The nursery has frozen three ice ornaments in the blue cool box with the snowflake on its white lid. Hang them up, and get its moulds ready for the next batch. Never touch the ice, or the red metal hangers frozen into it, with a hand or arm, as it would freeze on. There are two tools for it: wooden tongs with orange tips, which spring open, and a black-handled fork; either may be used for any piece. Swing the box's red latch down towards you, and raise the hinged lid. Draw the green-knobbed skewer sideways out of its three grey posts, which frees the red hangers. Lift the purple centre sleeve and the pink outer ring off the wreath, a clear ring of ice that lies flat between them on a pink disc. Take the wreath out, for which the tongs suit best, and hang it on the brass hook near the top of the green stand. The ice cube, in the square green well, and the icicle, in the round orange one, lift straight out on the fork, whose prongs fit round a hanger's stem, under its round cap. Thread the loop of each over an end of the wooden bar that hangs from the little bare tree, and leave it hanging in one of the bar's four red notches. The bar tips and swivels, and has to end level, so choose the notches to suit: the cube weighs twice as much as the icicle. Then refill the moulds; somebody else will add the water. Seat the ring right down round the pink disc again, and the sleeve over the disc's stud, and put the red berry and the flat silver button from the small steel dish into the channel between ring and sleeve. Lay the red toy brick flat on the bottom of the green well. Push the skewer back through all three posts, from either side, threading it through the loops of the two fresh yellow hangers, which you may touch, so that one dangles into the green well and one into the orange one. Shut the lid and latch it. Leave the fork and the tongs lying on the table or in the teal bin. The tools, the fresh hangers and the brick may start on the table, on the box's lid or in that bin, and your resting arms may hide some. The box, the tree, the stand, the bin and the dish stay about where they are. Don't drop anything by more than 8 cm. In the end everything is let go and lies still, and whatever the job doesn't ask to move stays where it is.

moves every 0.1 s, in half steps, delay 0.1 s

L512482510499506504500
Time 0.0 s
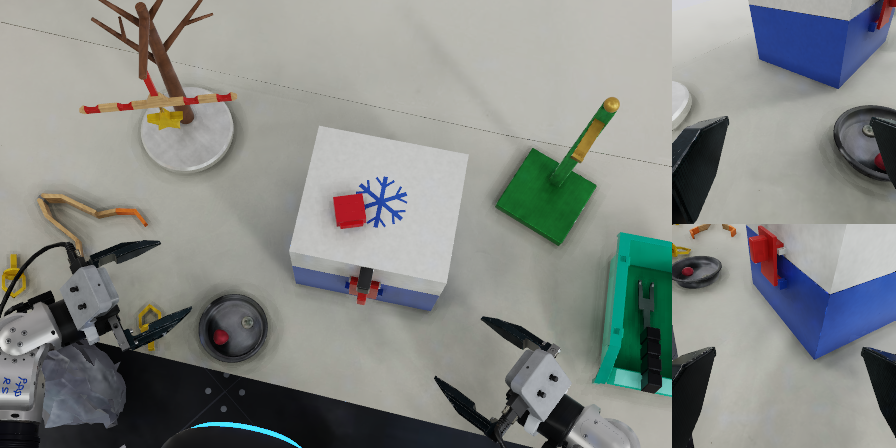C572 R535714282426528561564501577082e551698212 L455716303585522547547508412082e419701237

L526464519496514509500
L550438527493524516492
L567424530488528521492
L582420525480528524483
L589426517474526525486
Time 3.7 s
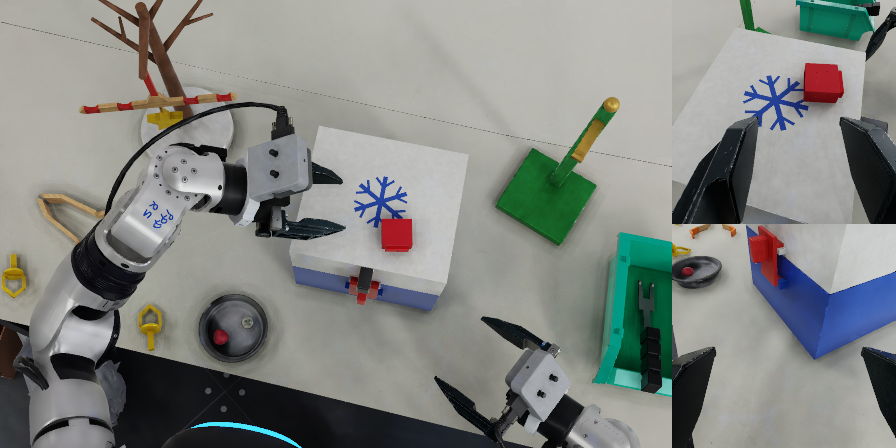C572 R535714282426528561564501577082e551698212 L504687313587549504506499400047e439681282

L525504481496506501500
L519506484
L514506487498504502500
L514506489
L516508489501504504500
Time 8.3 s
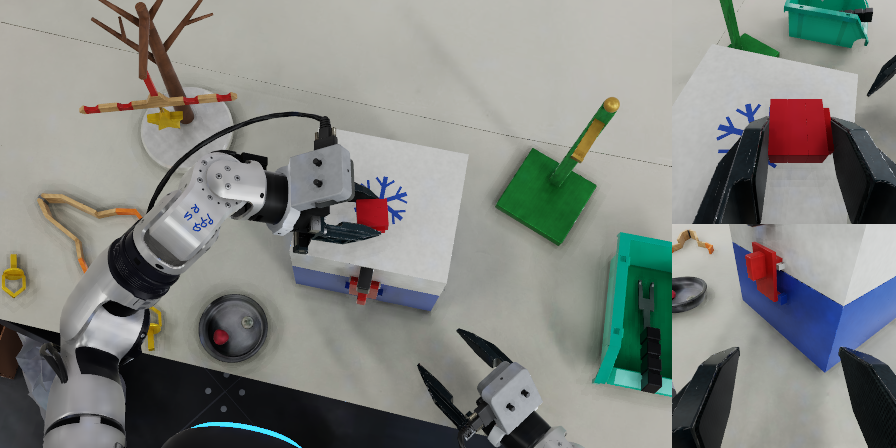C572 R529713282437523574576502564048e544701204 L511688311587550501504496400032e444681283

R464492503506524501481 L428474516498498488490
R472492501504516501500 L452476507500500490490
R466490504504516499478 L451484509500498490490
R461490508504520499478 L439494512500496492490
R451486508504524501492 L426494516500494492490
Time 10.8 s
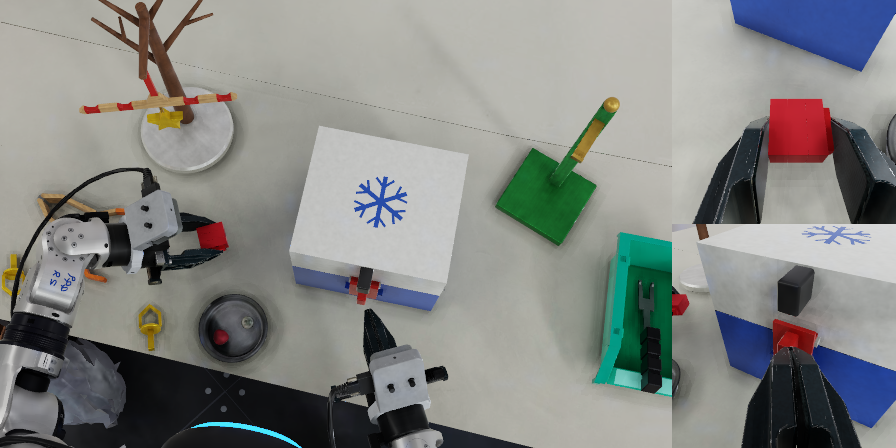C572 R510707290473520594596500527000e527708204 L465724316584550522527496404032e422696261

L498526498
L500518498
L502514498
L502512498
L502514500
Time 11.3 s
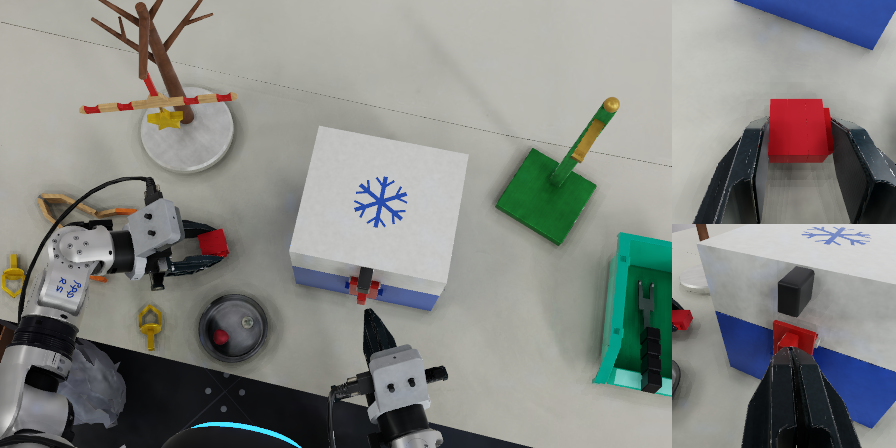C572 R510707290473519594596501527000e527708204 L465730316584550522527496404032e424697261

L502514500
L502512498
L502506498
hold
L502498498504502501514
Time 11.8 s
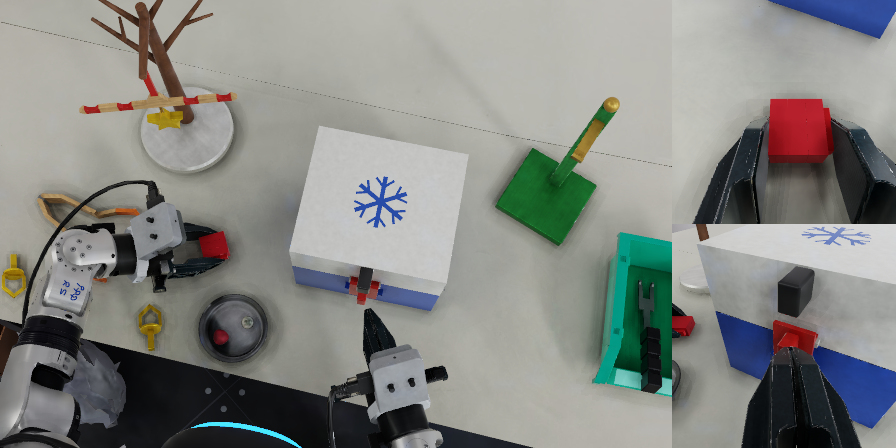C572 R510707290473519594596501527000e527708204 L465733316584550522527497404032e425698262

L502498498504502501514
L504498497502504502511
hold
hold
hold
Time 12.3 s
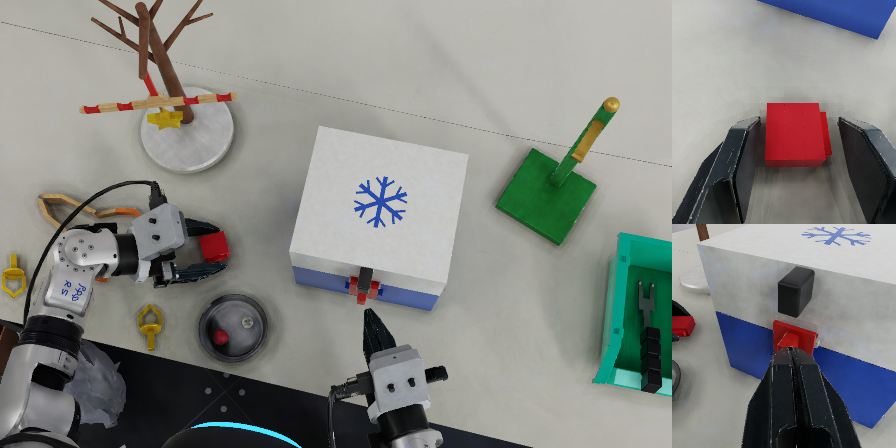C572 R510707290473519594596501527000e527709205 L465732316584550522526498403045e425698262

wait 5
R497504517502500500500 L491478498
R492506534504502499500 L485456497
R494518530 L483446497
R497526515 L489442498499498494500
R498528498 L494462499499498494500
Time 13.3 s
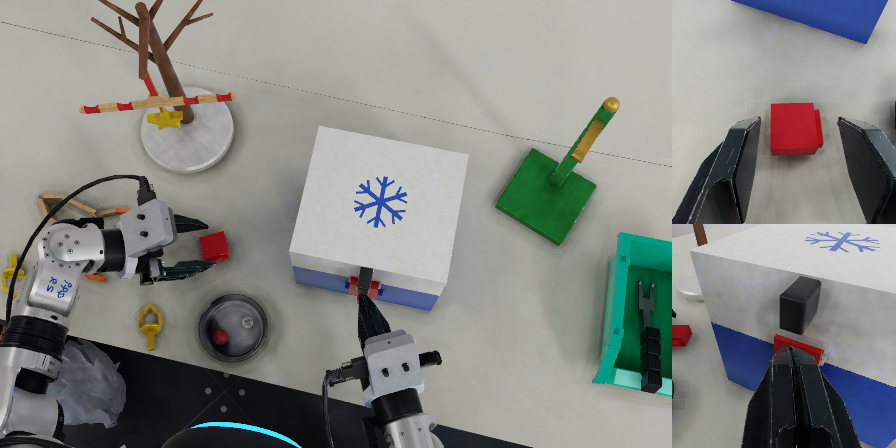C572 R508709295473518595596501527000e526710207 L462725315583552521525499403045e422696261

R497524486 L498480500
R496530478 L500492500
R496530478 L500494500
R497530482 L498496502
R497528486 L498496502
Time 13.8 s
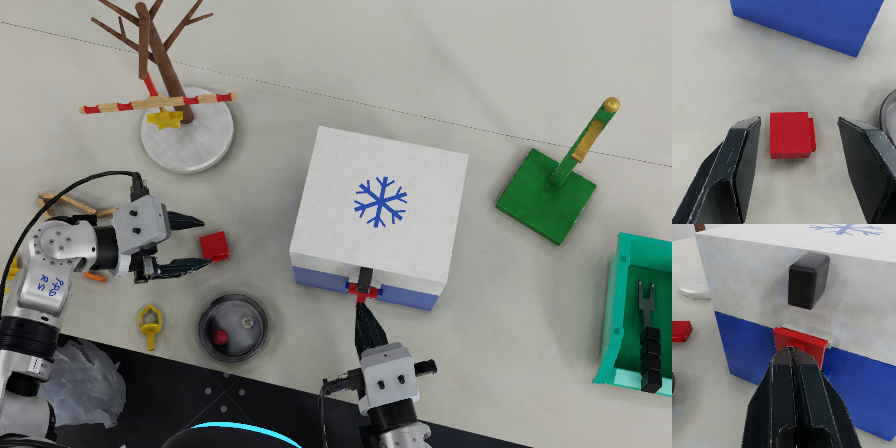C572 R508710293474514596597500526000e526709204 L462723315583551521525499403045e420695260

R498528488495498497500
R498532488493498497500
R498536488493498497500
R498538488491500496500
R498536490489500496500
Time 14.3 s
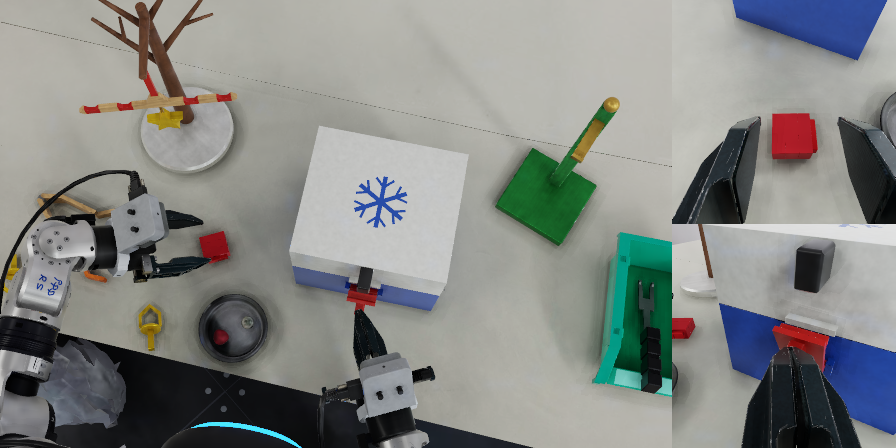C572 R507712291474511596596500526000e526708202 L462723315584550522526498403045e420695260

R498534492489500496500
R500532492489500498500
R500530492487500498500
R501530494487500496500
R501528494487500496500
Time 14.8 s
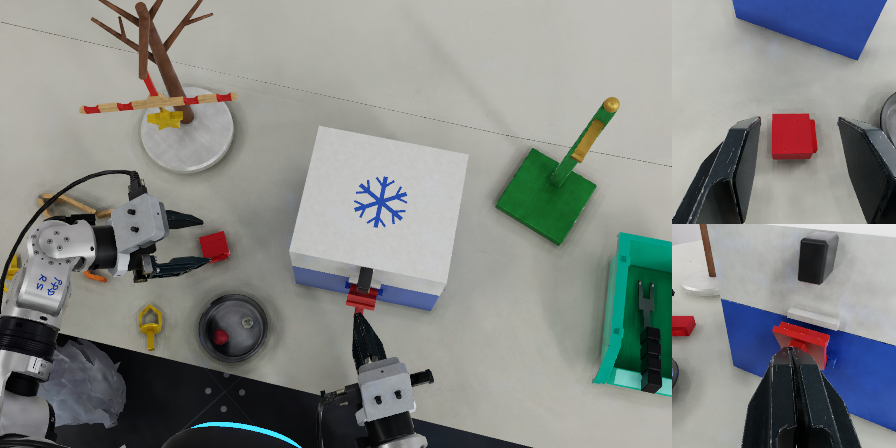C572 R507712290474510596596499526000e525707201 L462723315584550521526498403045e420695260

R499528494489500496500
R499528494489500498500
R499528494489498498500
R501528496489498498500
R501528496489498498500
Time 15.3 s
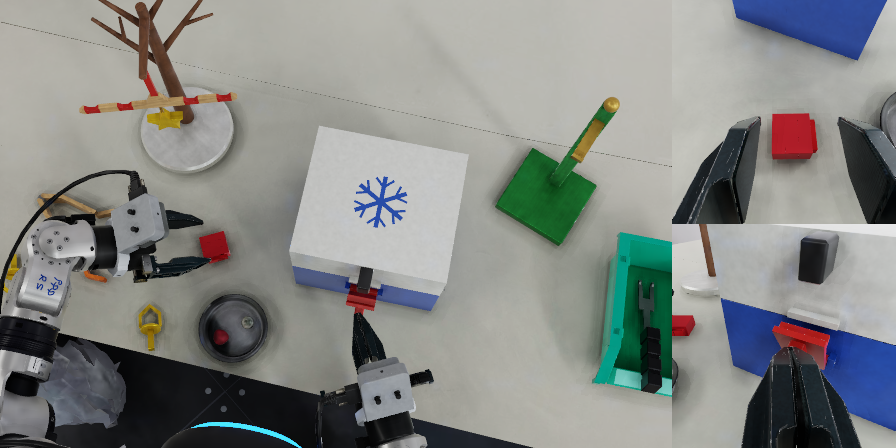C572 R507713290474511596596499527000e525707201 L462723315584550521526498403045e420695260

R503526495489500496500
R504520497491502498500
R504520497491502498500
R504518497491502498500
R504518497491502498500
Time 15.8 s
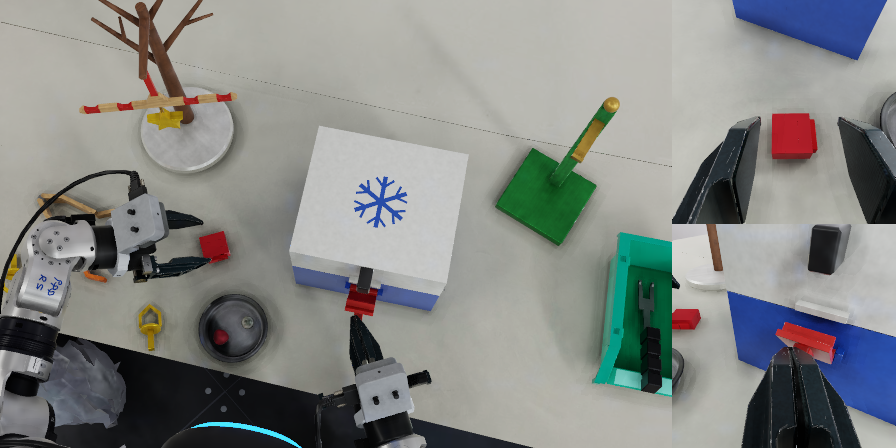C572 R506714290472512595596499528000e526707201 L462723315584551521526498403045e420695260

R506518499493502497500
R506516499494502499500
R506516499494502499500
R504518497493502497500
R504518497493502497500
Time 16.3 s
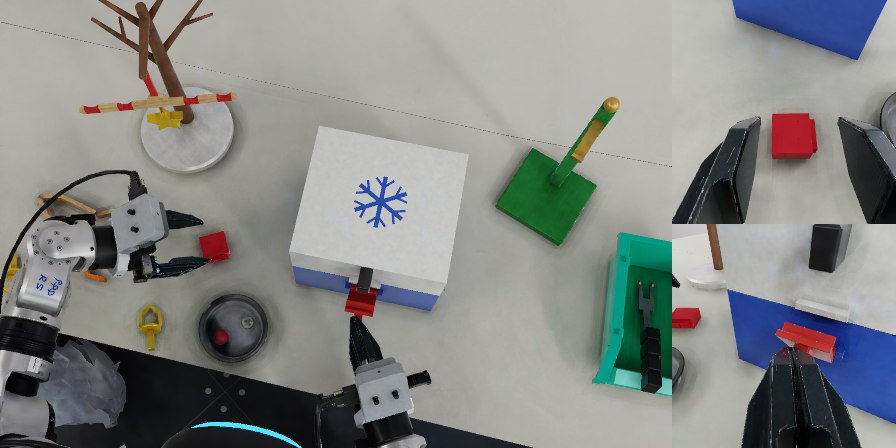C572 R506714290472513595596499528000e526707201 L462723315584551521526498403045e420695260

R504518499493502497500
R506516499494502499500
R506516499494504499500
R506516499494502499500
R506514499493502497500
R506512501495504497500
R506510501
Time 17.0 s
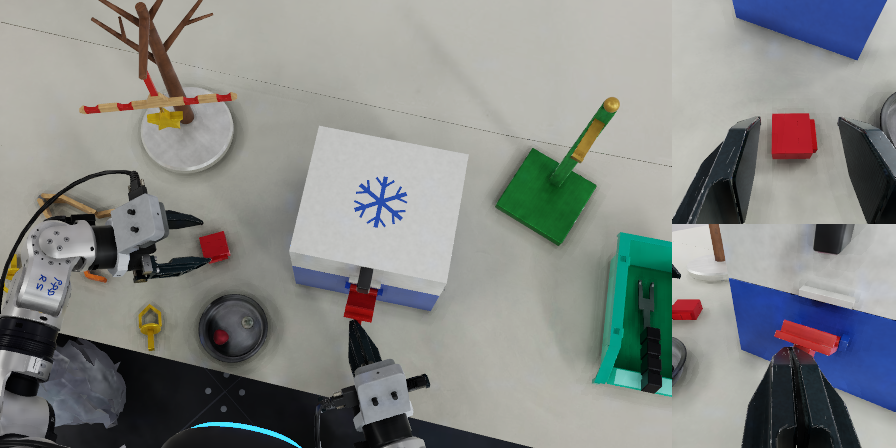C572 R506716289471516594596500529000e525707201 L462723315584551521526498403045e420695260

R507502503
R507498503
R507496505
R507496505
R513488485
R518480468
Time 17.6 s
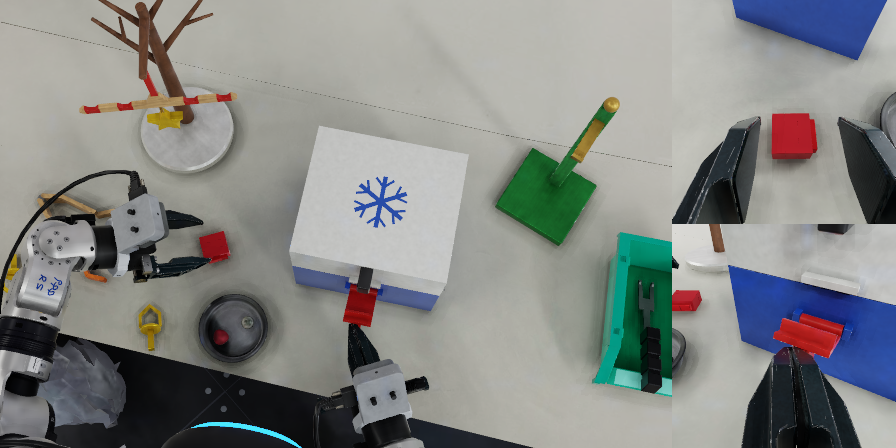C572 R506718289472518594596500528000e526706200 L462723315584550521526498403045e420695260

R524452467511506502516
R526426477519506504516
R516416511522506506525
R508418539520506506515
R497440547513504504507
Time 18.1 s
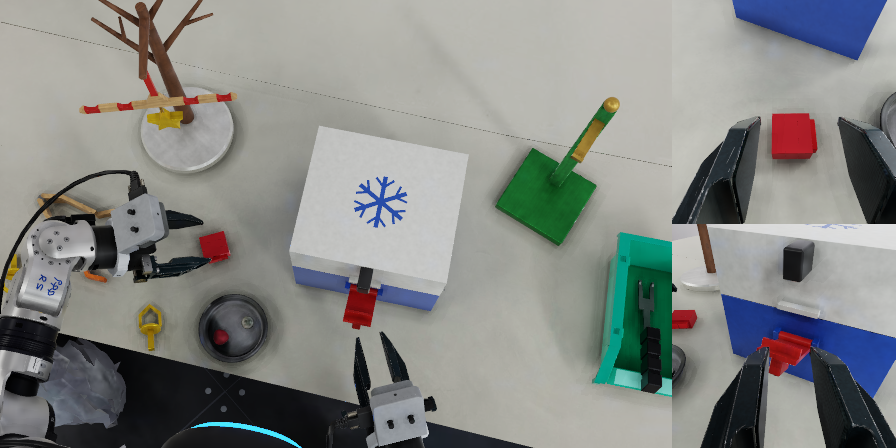C572 R510708285476512596597500524026e526703196 L462723315584550521526498403045e420695260

R493462536506504501500
R496482519
R497490507
R500494500
R500490500
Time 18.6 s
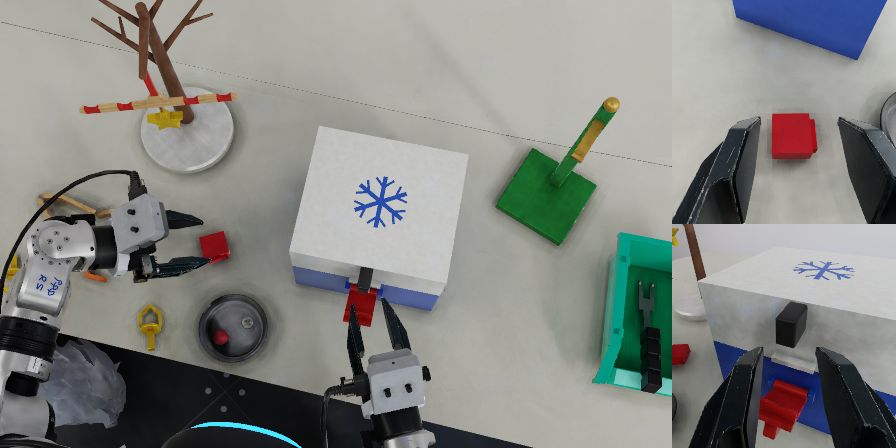C572 R510702292478509597598500522029e525708204 L462723315584550521526498403045e420695260

R500490500
R500490500
R500492500
R500494500
hold
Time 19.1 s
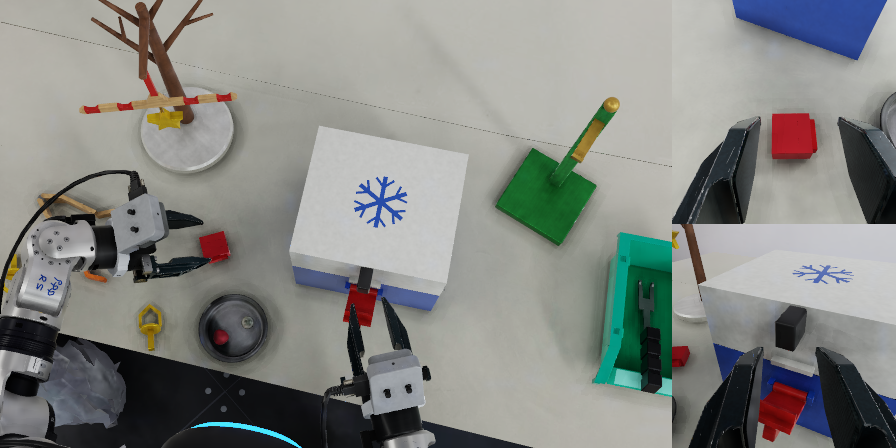C572 R510701292478508597598500522029e525708204 L462723315584550521526498403045e420695260

hold
hold
hold
R499500504500506500500
R500500508500512500500
R499504515500522500500
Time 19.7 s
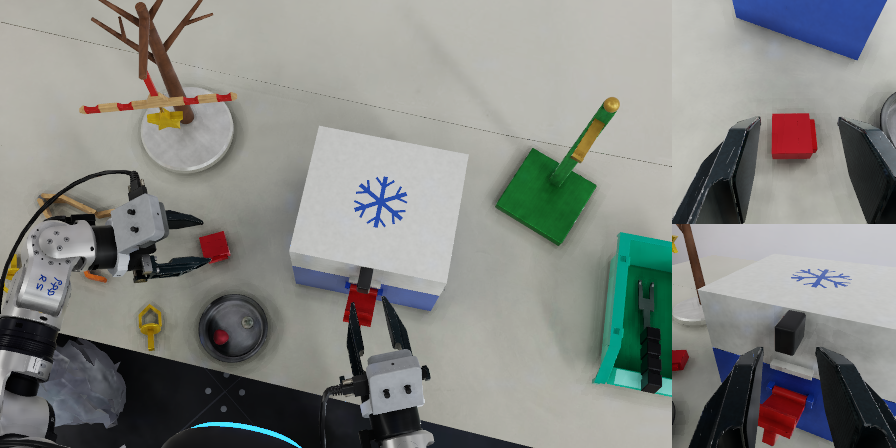C572 R510700292482506598598500518029e525709204 L462723315584550521526498403045e420695260

R498506511498516500500e488506511 Le500500498
R497508507498508498500e506504509 Le500500498
R498506500e522500506 Le500500498
R498506500e523500506 Le500500498
R496506509498510502500
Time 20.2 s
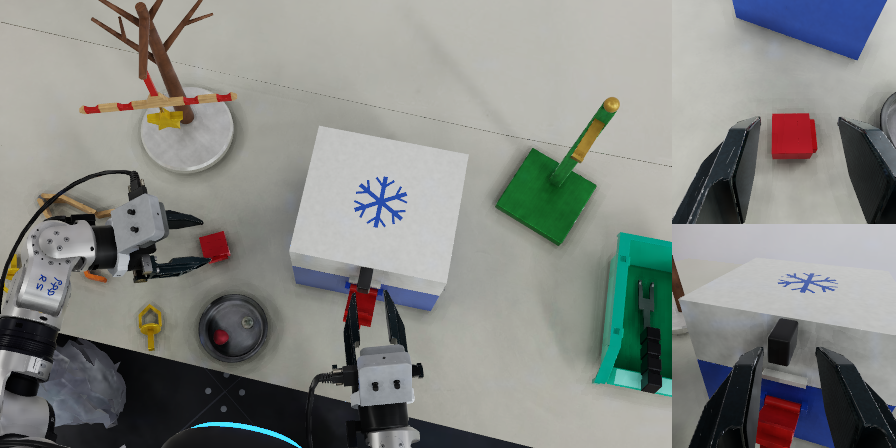C572 R510700294490506599599499510029e524710206 L462723315584550521526498403045e420695260

R498506509498510502500e497506515 Le500500498
R497508505498506500500e508504511 Le500500498
R500506500e522500508 Le500500498
Re524500510 Le500500498
R500504510498514500500
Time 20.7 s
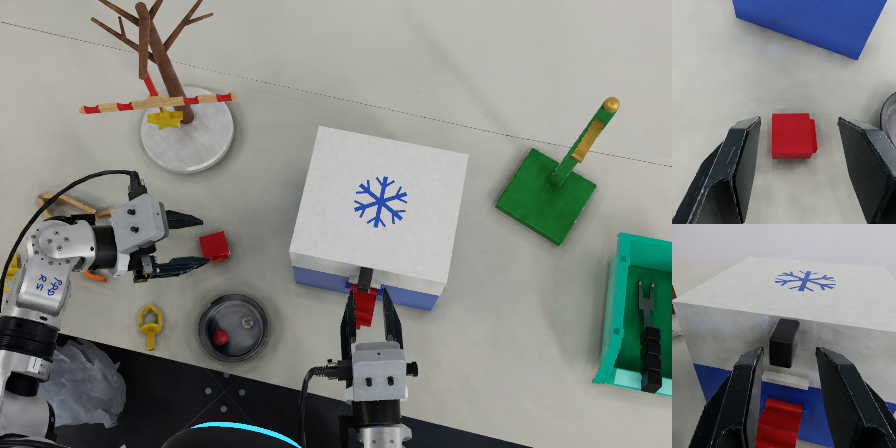C572 R510701295494506600600500506029e525710208 L462723315584550521526498403045e420695260

R500502510498514500500e496508519 Le500500498
R499506504498508498500e507504515 Le500500498
R500508508499516496500
R500506508500514500500e496506519 Le500500498
R499502506500508500500e505504517 Le500500498
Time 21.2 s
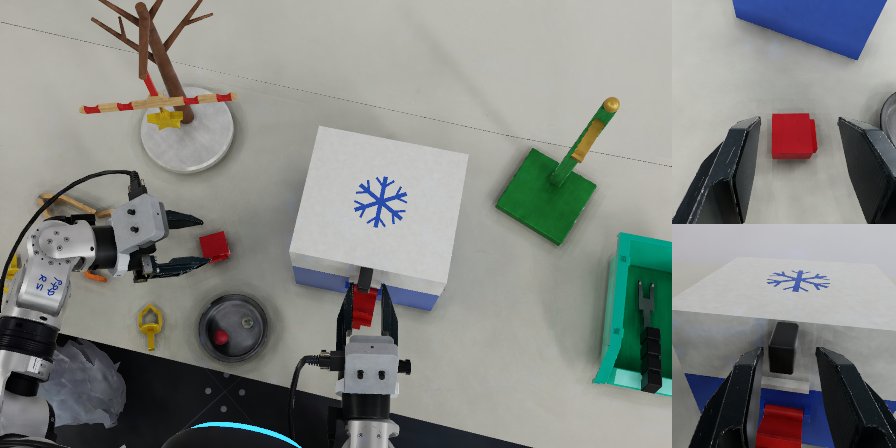C572 R509701297504506600600501496029e525711211 L462723315584550521526498403045e420695260

R502504500e523500512 Le500500498
R499504506498512498500
R499504506498512498500e499504518 Le500500498
R499504504498506498500e509502517 Le500500498
R502506508499512496500
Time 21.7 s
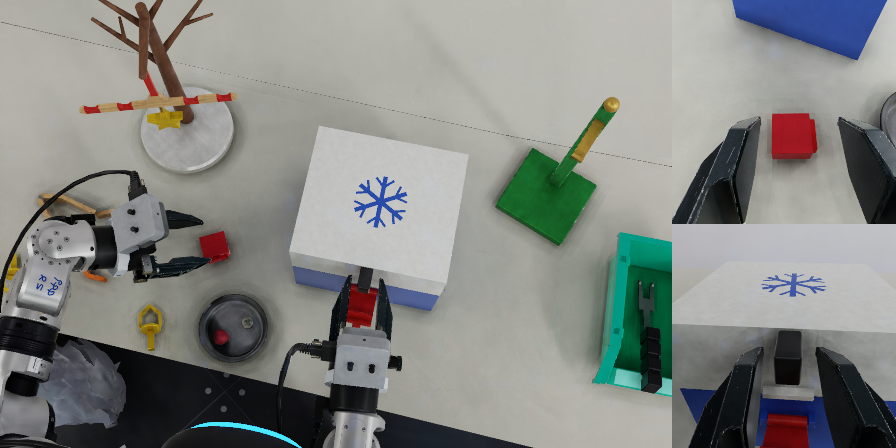C572 R509701298510506599599501490029e524713215 L462723315584550521526498403045e420695260

R500506508500510500500e499504518 Le500500498
R500504508500512498500
R503502506500512498500
R501502504500508498500
R502502502499504496500
